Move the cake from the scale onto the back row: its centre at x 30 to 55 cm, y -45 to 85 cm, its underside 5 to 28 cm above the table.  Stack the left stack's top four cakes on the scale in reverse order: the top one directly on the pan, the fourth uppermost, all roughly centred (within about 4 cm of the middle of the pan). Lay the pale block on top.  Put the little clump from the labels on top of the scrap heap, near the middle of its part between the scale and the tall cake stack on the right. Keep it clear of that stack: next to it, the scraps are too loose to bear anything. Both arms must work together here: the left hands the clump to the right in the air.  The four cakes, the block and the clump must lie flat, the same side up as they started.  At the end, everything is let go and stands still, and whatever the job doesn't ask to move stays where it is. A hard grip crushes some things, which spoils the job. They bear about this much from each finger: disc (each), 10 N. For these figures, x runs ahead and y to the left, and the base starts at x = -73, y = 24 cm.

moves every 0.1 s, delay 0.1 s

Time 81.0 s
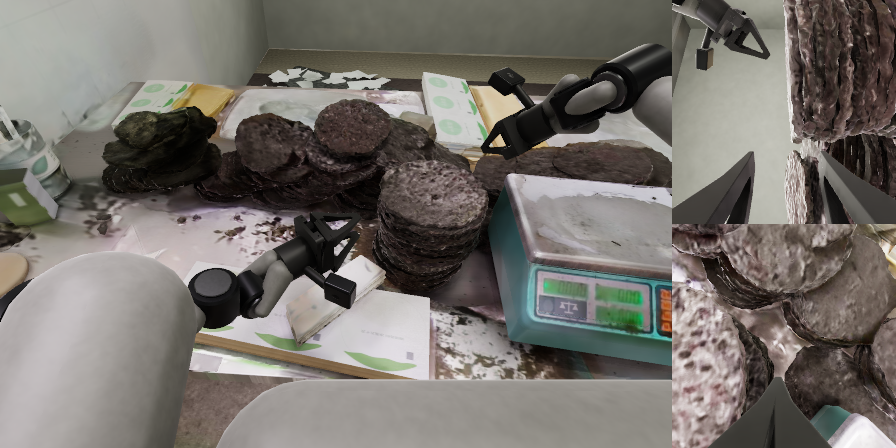C546 R571590387464577552582500557000e608548282 L508599344581500559500600499040e417576253

L502498499
L502498499
L501498500
hold
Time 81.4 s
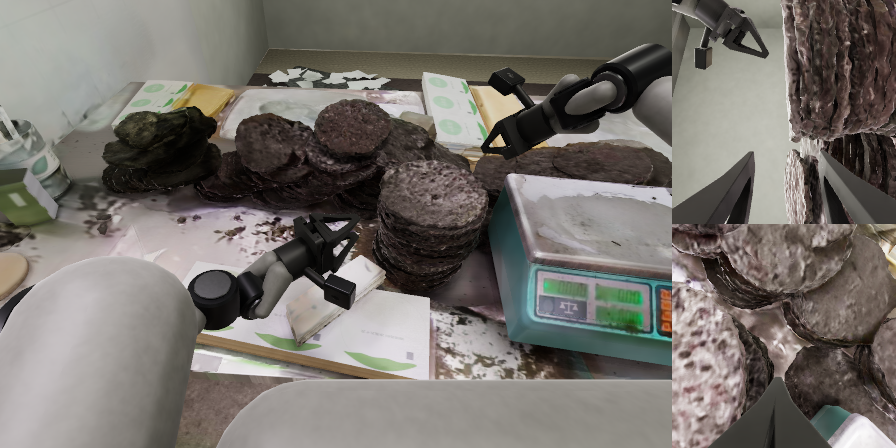C546 R571590387464577552582500557000e608548282 L508599344581500559500600499040e417578252

hold
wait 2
R500509500
R500519500
R499526499
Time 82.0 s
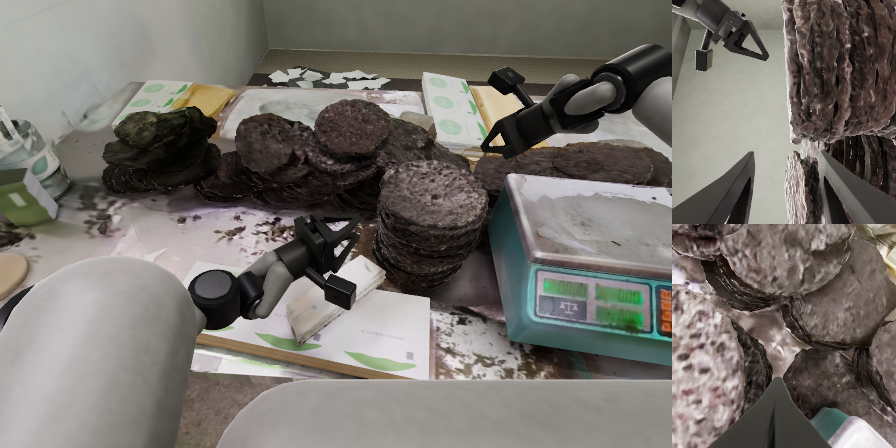C546 R570591388463576553582499558000e608549281 L508599343581500558500600499040e418578252

R501530498
R500519498
R499508498
R489502492
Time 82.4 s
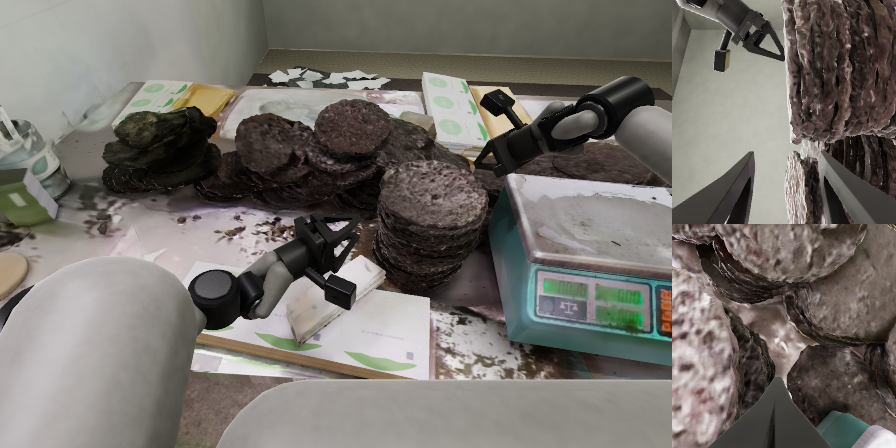C546 R570600387463577552581501558000e607553281 L508599343581500558500600499040e418578252

R479501485
R472502480
R477505480
R477503480
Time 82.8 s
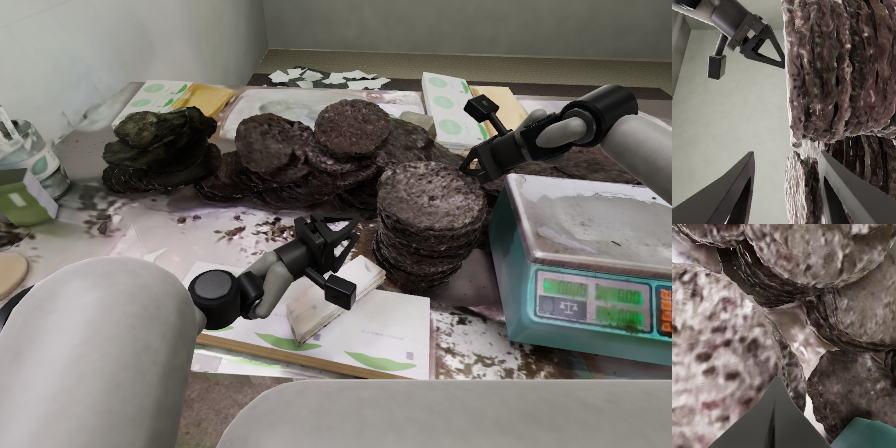C546 R560600382462576553581500559000e607556280 L508599343581500558500600499040e418578252

R477501481
R487502488
R495501494
R499500497
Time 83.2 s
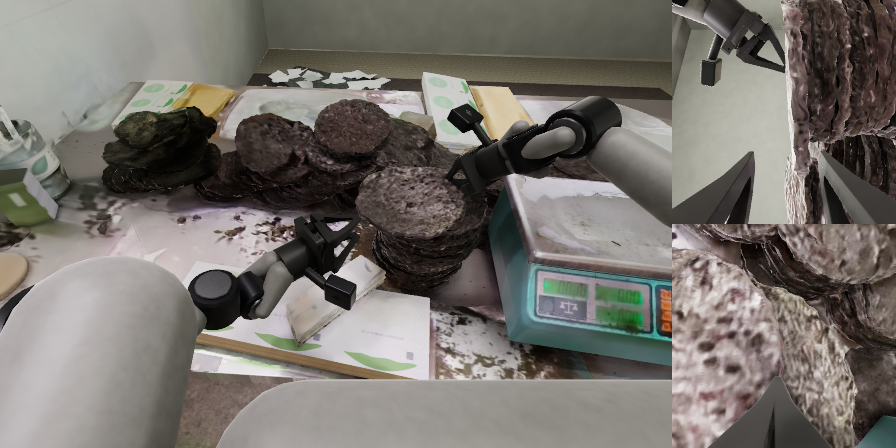C546 R553601376462576552581500558000e607559278 L508599343581500558500600499040e418578252

R502479500
R506460503
R506465505
R503482503
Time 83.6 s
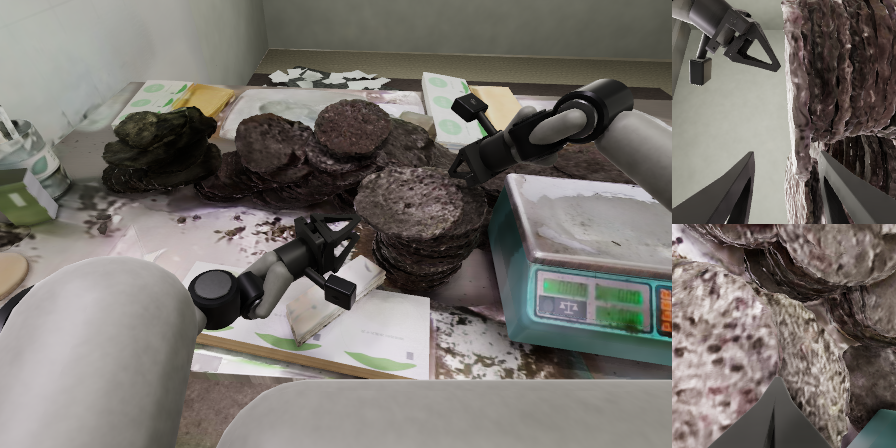C546 R554593377462576552582501558000e607558279 L508599343581500558500600499040e418578252

R501501497
R502504496
R502502497
R502501498
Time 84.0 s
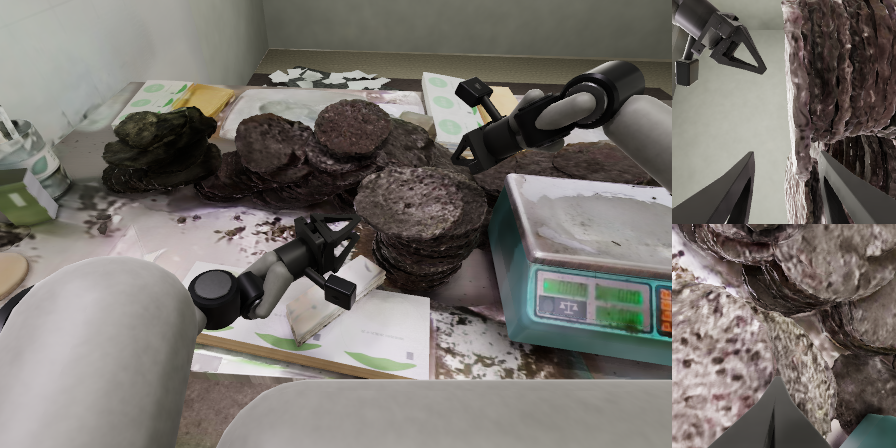C546 R554590378462576553582500558000e607556280 L508599343581500558500600499040e418578252

R501501498
hold
hold
hold
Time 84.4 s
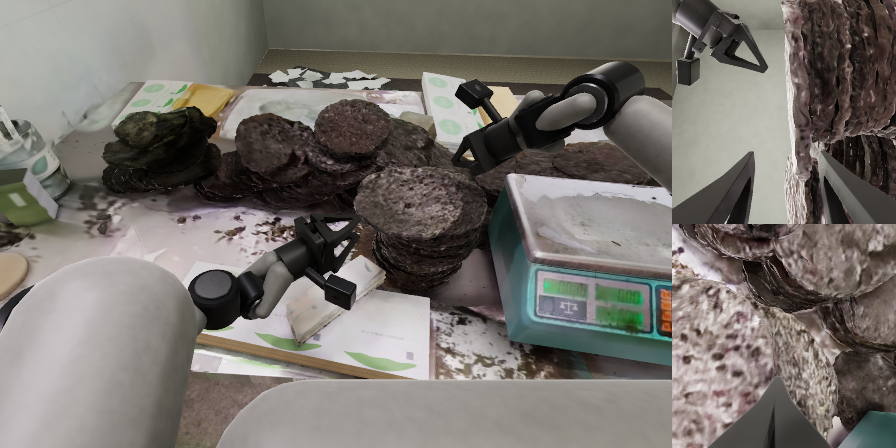C546 R554591377463576553582500558000e608556280 L508599343581500558500600499040e418578252

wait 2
R510487501 L508503508501501500495
R519476501 L516507516501501500495
R523470502 L519508519500500499495
R523465503 L520502513500500499495e522522505
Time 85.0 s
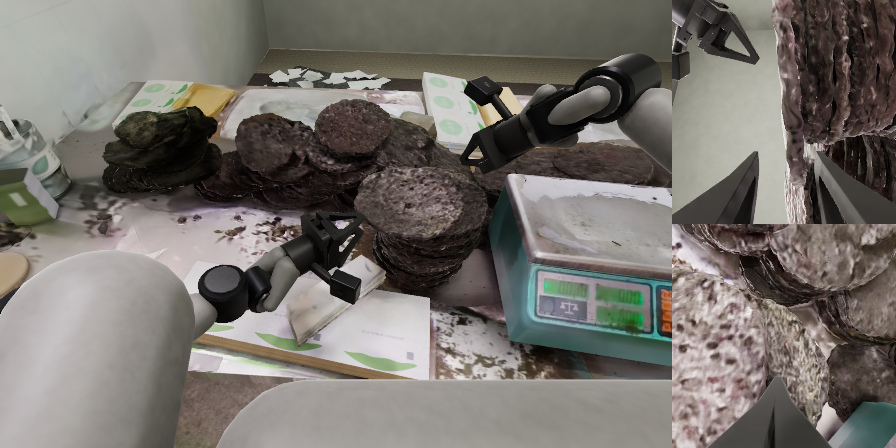C546 R558588377463577552582500557000e609553279 L511601348581500558500600501034e422582254

R521469501 L516499510500500500495e520519502
R521471502 L513497509
R515480502 L508501505
R511484501 L506501504
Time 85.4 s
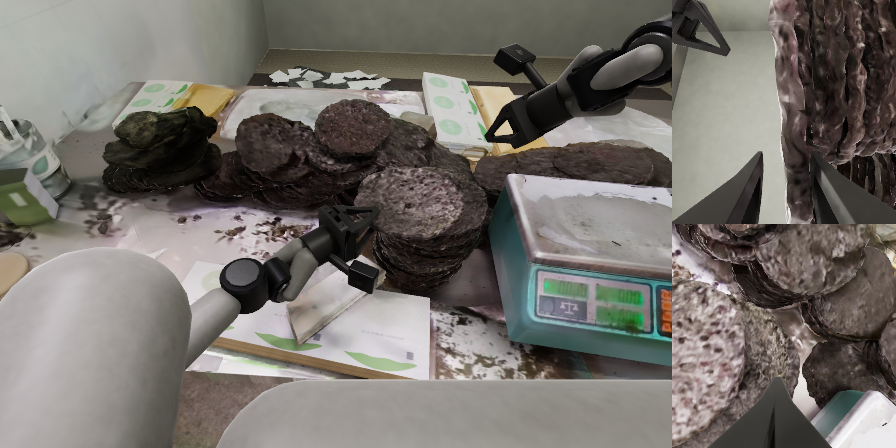C546 R566577377464577553582499558000e612545277 L517601352581499558500600501029e428589256

R510485501 L507500503
R512484501 L508501503e511509499
R511483502 L507501502e511509498
R508487501 L504500503
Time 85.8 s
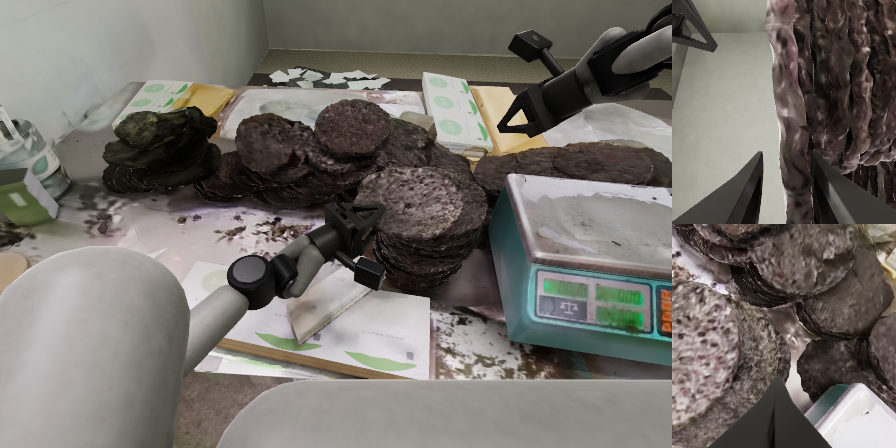C546 R570573377463577552581500558000e613541276 L520601353582499557500600501029e431591257

R507490501 L503502502
R506491502 L503501501
R505491502 L503501501
R505491502 L502501501
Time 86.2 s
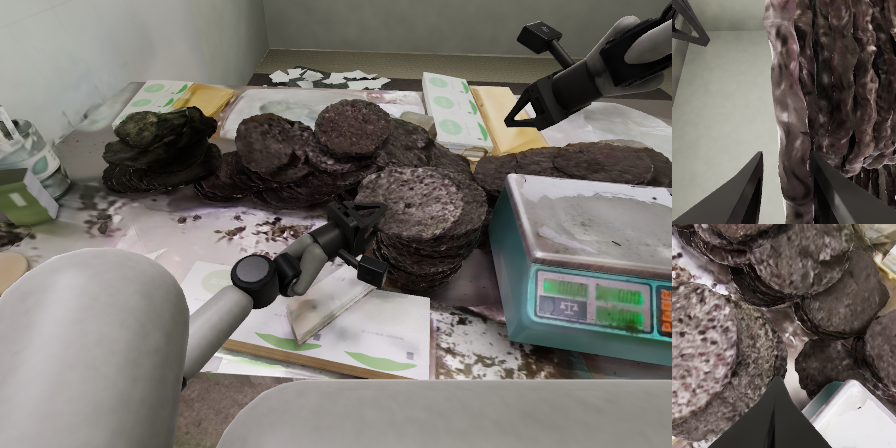C546 R571570377463577552581500558000e614539275 L521601354581499558500600501029e433593257

R505492501 L502502501e507506497
R506492502 L503500501e508506497
R505493502
R504494502 L501500499499500499495
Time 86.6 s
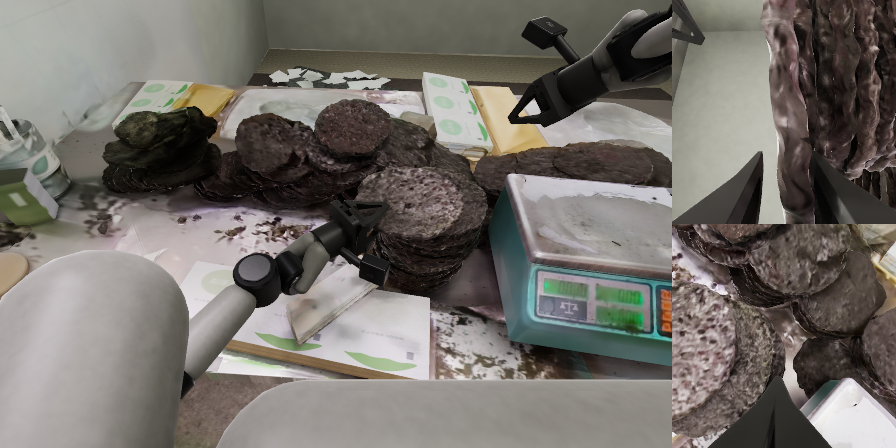C546 R572569377463577552581500558000e614538275 L521601355582500558500600501029e435594257

R503495501 L500500499499500500495
R502496501 L500500499500500500495
R502495502 L500500500500500500495
R501496502 L500499499500500499495
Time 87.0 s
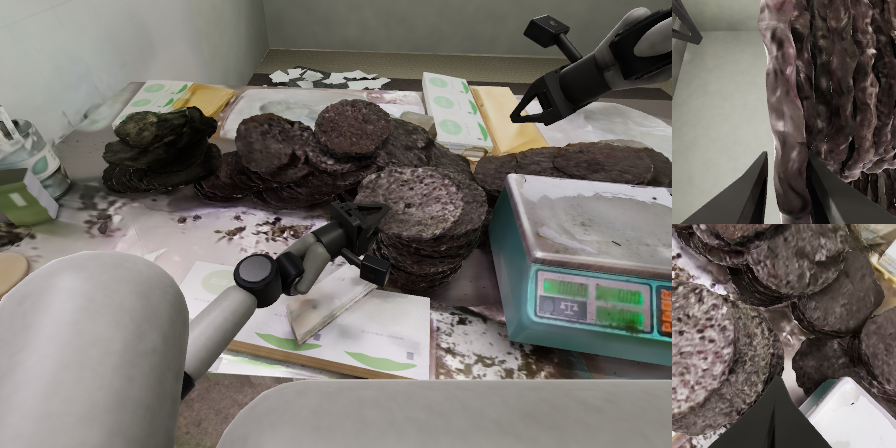C546 R573568377463577552581500558000e614538275 L522601355582500558500600500022e435594256

R501496502 L500499500500500499495
R500496501 L500499500500500500495
R501497501 L500498500500500500495
R500498500 L500498500500500500495
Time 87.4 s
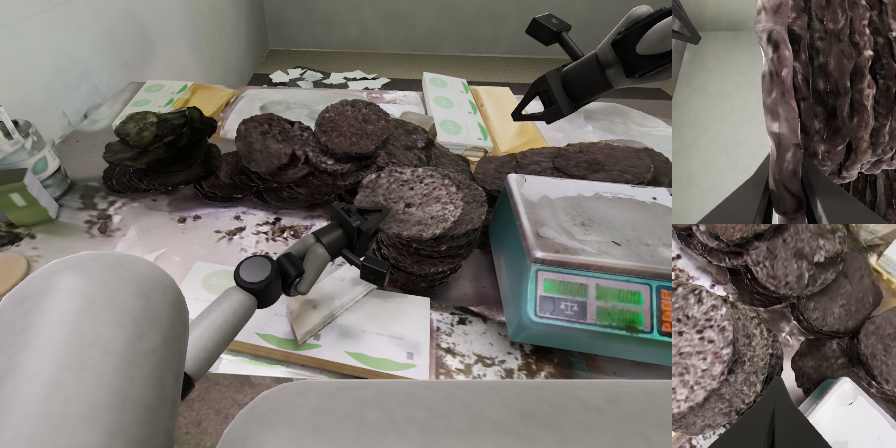C546 R573568377463577552582500558000e614537275 L522602355582500558500600500014e435594256

hold
hold
hold
hold
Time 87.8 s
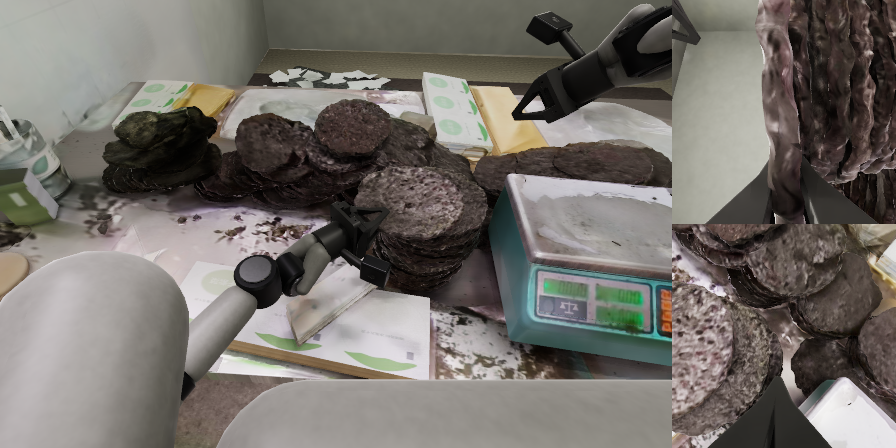C546 R573568377463577552582500558000e614537275 L522602355582500558500600500010e435594256

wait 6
L502484500
L503470500
L503460500
L513468501501500500500
L525476499500501500500
